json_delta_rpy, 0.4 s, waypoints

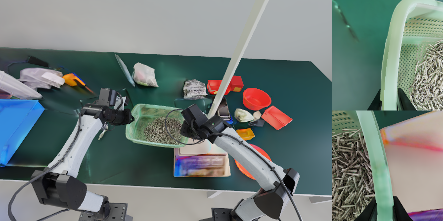R 328 -70 243, 49 15 -86, -13 -96 -25, 15. L 375 214 253, 46 -38 -80, -7 -92 40, 15. Camera -49 36 865, 63 0 -78, 4 -100 3

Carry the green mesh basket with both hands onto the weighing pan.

{"right": {"position": {"x": 18.1, "y": -157.9, "z": -12.2}, "rotation": {"roll": 0.3, "pitch": 0.6, "yaw": 5.0}, "grip": 0.00}, "left": {"position": {"x": 2.3, "y": -158.3, "z": -7.9}, "rotation": {"roll": 2.5, "pitch": 1.5, "yaw": 5.3}, "grip": 0.00}}
